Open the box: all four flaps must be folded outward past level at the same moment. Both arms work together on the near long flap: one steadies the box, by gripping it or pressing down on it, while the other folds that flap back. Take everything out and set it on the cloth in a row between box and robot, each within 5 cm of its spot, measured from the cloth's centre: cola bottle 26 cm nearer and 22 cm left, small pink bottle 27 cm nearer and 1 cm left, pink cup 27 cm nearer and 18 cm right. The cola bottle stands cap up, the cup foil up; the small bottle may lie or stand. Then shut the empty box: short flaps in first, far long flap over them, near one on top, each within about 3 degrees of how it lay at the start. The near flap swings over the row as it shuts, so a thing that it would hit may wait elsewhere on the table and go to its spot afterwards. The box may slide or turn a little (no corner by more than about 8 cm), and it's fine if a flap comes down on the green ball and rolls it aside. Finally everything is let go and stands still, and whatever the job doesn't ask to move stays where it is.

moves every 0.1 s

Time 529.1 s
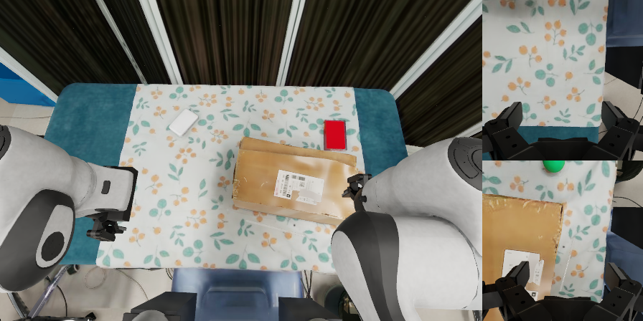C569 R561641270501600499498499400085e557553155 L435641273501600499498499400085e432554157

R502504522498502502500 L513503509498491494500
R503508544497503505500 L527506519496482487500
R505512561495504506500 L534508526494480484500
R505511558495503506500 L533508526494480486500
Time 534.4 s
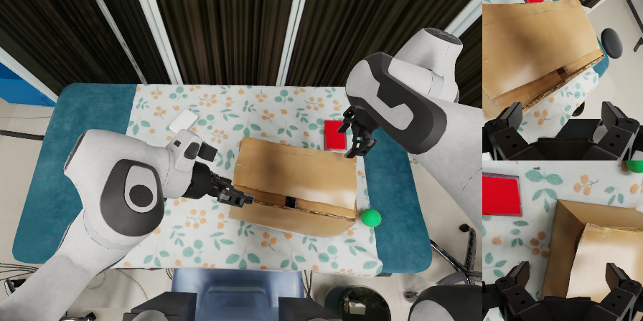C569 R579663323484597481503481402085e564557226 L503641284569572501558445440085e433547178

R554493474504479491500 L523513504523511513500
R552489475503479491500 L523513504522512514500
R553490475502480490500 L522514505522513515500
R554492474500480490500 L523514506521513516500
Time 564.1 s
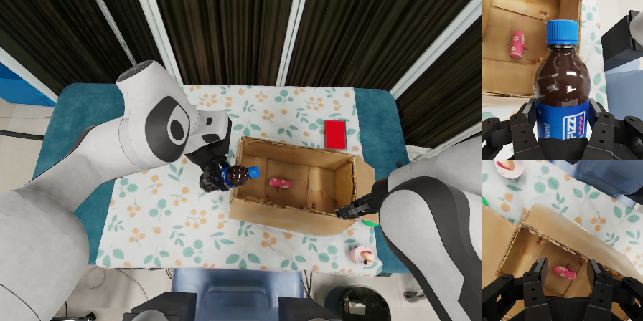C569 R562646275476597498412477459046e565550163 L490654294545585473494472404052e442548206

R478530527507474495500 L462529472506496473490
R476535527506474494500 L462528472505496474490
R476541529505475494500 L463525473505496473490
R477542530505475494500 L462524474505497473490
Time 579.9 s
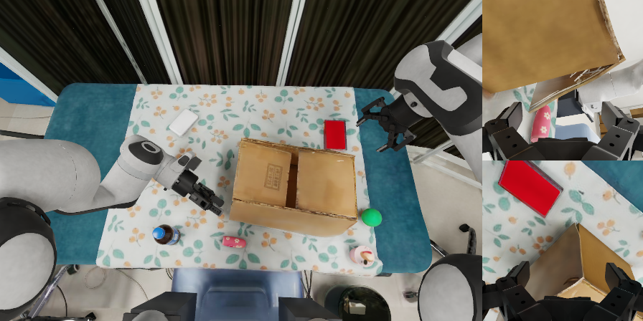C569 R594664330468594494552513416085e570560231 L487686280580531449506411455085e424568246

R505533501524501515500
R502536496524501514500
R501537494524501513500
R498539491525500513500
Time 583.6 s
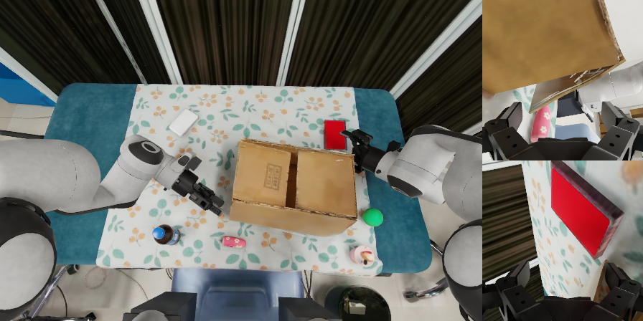C569 R586696341443550566505582443085e585571239 L487686280580531449506411455085e424568246

hold
hold
hold
R502489510505496505500
R503477519510492510500
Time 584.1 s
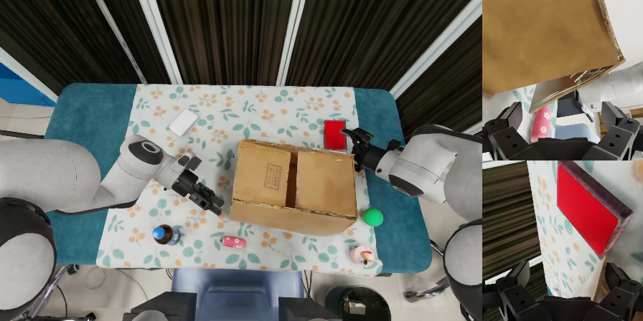C569 R586692344439544566503585447085e586572239 L487686280580531449506411455085e424568246

R505464525509492509500
R503460522505495505500
R496451522501497502500
R498448521
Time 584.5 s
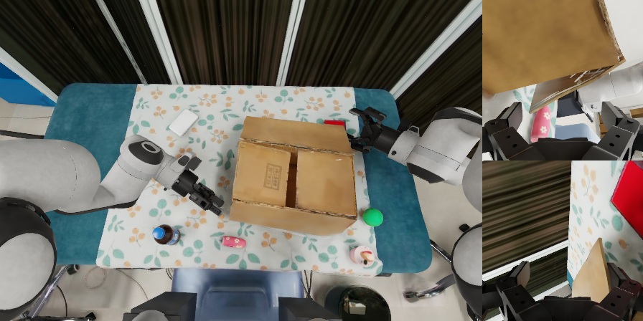C569 R587674353432534565499589453085e587571237 L487686280580531449506411455085e424568246

R503449511
R501448504
R497448492
R496449485
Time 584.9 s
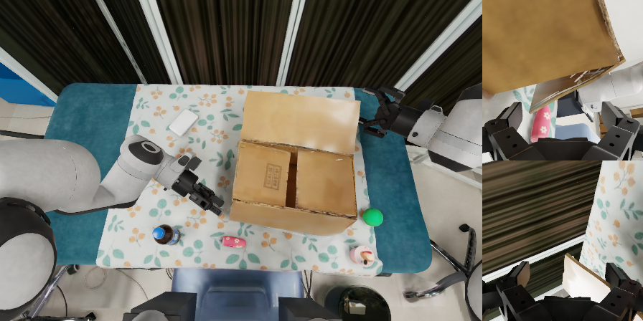C569 R587652355432534565500588453085e582562229 L487686280580531449506411455085e424568246

R494455473
R493458466
R491466457
R491472452
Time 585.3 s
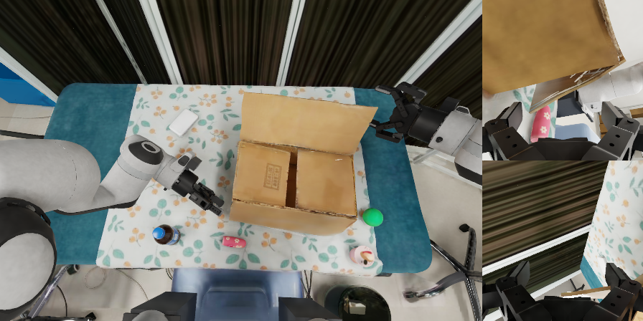C569 R584635341432534565500588453085e573552213 L487686280580531449506411455085e424568246

R489485447
R489493445
R496498449
R504498454
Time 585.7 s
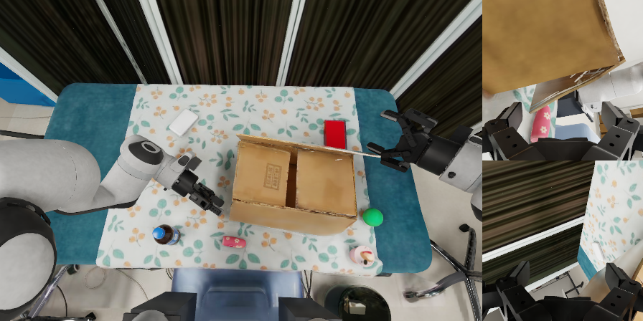C569 R582632320432534565500588453085e565547198 L487686280580531449506411455085e424568246

R519491462
R527487466
R519489482
R504497494
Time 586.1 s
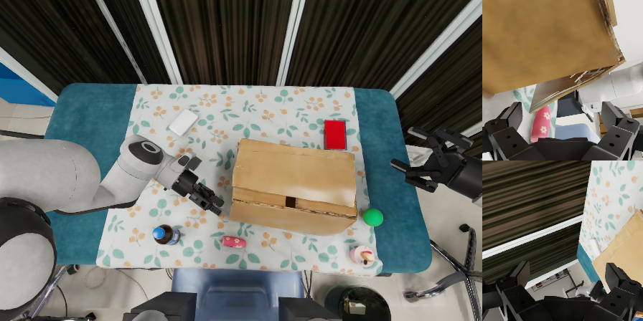C569 R590628309432534565499589453085e563546191 L487686280580531449506411455085e424568246

R494503503
R499502502
R502499500
hold
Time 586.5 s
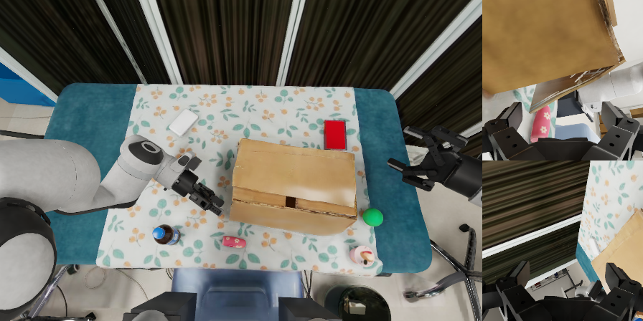C569 R590629309432534565500588453085e563546192 L487686280580531449506411455085e424568246

hold
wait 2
L512505492
L523510484499501500500
L529513481
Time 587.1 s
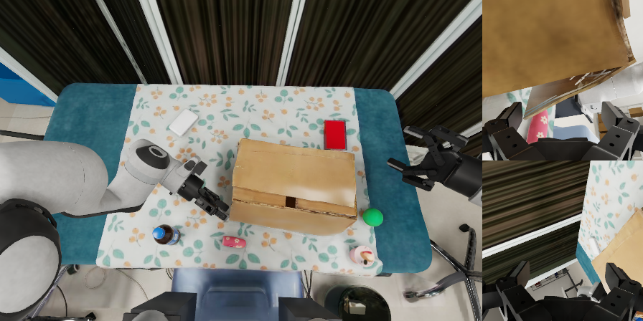C569 R589628309432534565500588453085e563546192 L493688276579530447505410456085e425568246

L525511486
L510504491
L501500491
L496493480
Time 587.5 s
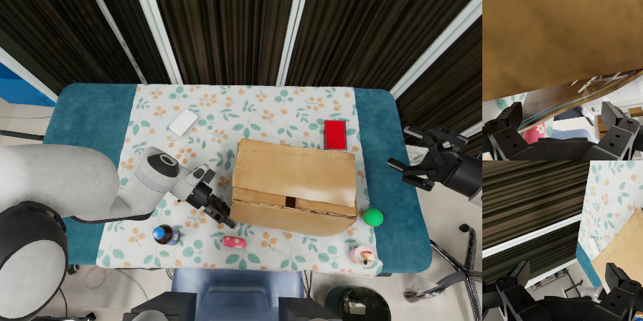C569 R589629309432534564500588453085e563546192 L497690271579530447505410456085e428566245

L496488468
L495477456
L495469456
L495457464
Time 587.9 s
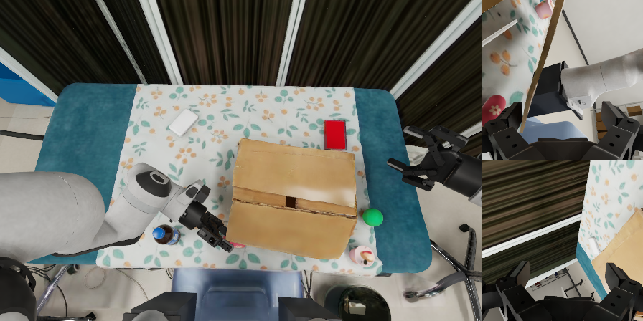C569 R589629309432534564500588453085e563546192 L495680254579530447505410456085e431556230

L496452470
L499446482
L500445489
R502507494498500501493 L502444503
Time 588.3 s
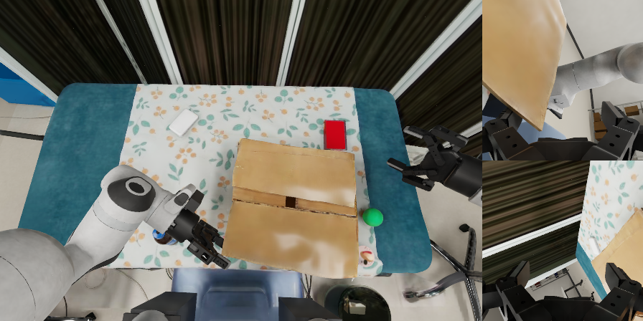C569 R590629309432535564500588452084e563546192 L494658247579531447505411456085e437547204

R503514487495500502493 L503445511
R506529472488500505495 L505450525
R508538461483499508500 L506454533
R510543456482499508500 L507464544
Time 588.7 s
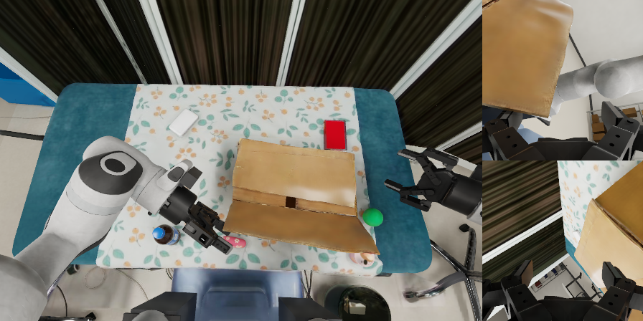C569 R592642297429541557493576436078e566547193 L496637257579531448506411455085e439547197

R510542458483500507500 L508471549
R508540459482500507500 L509485555
R507540458481500507500 L509494556
R510541458481500507500 L509507557
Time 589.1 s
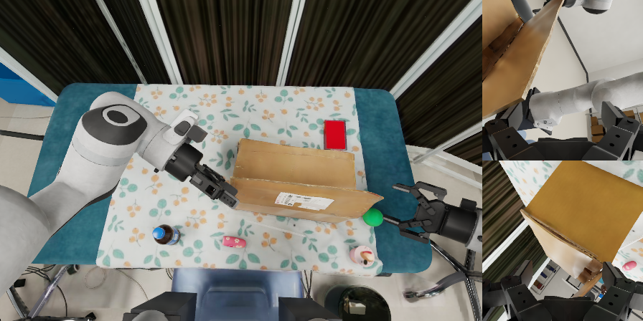C569 R596660280424548545486555417078e573548198 L500632279580531448506410456085e435549213

R510541458482500506500 L508515555
R509540459482500506500 L508528550
R509540460481501505500 L507535545
R509541460481501505500 L496526536e496523539
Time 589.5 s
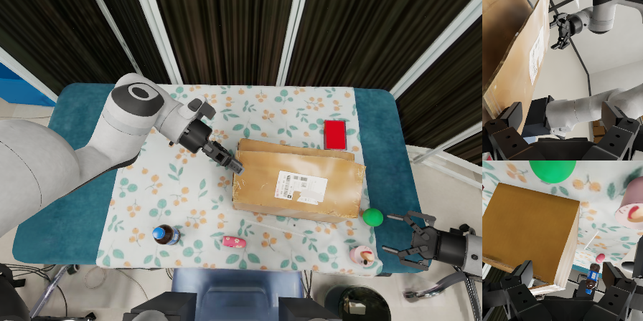C569 R600678262421553531481528406078e583552205 L502643298580530448505410456085e429558233

R509541459481501505500 L485511531e497517526
R510541459481501505500 L471489526
R511542459481501504500 L466480525
R506523478490500502500 L478487515
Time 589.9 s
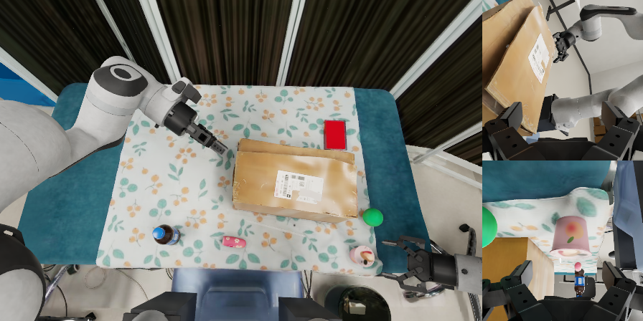C569 R604695246418555518479500402078e593559212 L491640309580531448506411456085e427562239

R502505495 L494498505
R499493504 L506504498
R498496502 L503502501
R497501499 L498499503
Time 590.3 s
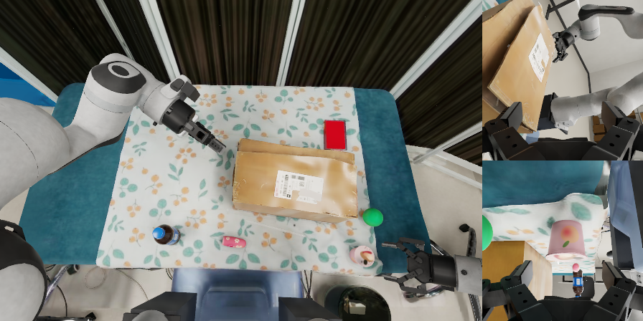C569 R604695245418555517479500402078e594559213 L491640309579531448506410456085e427562240

hold
hold
hold
hold
